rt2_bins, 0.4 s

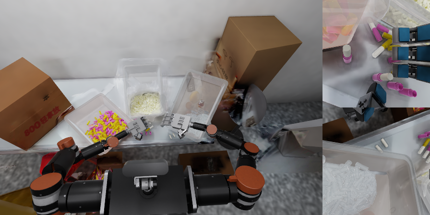R 445 -196 158, 5 -22 -97, -86 -51 7, 134, tips -101 -37 149, -159 -195 131, -131 -214 128, -101 -230 127. L 502 78 52, 24 18 -95, 86 -49 13, 24, tips -101 69 133, -93 105 129, -66 119 126, -38 130 118. Camera -103 -37 1370, 53 -4 -84, -5 -100 1

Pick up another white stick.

0 130 126 127 75 101 182 6 128 128 128 128 128 128 128 128 128 128 128 128 126 127 145 150 150 85 206 128 128 128 128 128 128 128 128 128 128 129 129
